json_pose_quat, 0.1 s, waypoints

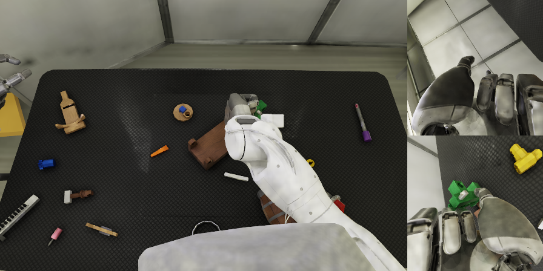R 581 -81 76, 51 -58 -64, -76 -65 -2, 42, tips -44 -72 201, -41 -122 201, -18 -77 99, 1 -78 93, 19 -85 82. L 585 478 259, 61 -67 -42, 63 73 -26, 51, tips -52 69 199, -52 131 200, -21 74 101, -1 77 95, 18 83 84. Camera 176 52 786, 42 0 -91, 1 -100 0
{"right": {"position": [0.581, -0.081, 0.076], "rotation": [0.169, 0.819, -0.383, 0.392], "gripper": 0.042, "thumb": [-0.044, -0.072, 0.201], "index": [-0.041, -0.122, 0.201], "middle": [-0.018, -0.077, 0.099], "ring": [0.001, -0.078, 0.093], "little": [0.019, -0.085, 0.082]}, "left": {"position": [0.585, 0.478, 0.259], "rotation": [0.455, 0.227, 0.811, -0.289], "gripper": 0.051, "thumb": [-0.052, 0.069, 0.199], "index": [-0.052, 0.131, 0.200], "middle": [-0.021, 0.074, 0.101], "ring": [-0.001, 0.077, 0.095], "little": [0.018, 0.083, 0.084]}}

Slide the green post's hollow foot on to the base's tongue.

{"right": {"position": [0.578, -0.077, 0.076], "rotation": [0.165, 0.819, -0.385, 0.392], "gripper": 0.000, "thumb": [-0.044, -0.071, 0.201], "index": [-0.041, -0.123, 0.201]}, "left": {"position": [0.584, 0.478, 0.258], "rotation": [0.454, 0.227, 0.812, -0.289], "gripper": 0.050, "thumb": [-0.052, 0.068, 0.199], "index": [-0.052, 0.132, 0.201]}}
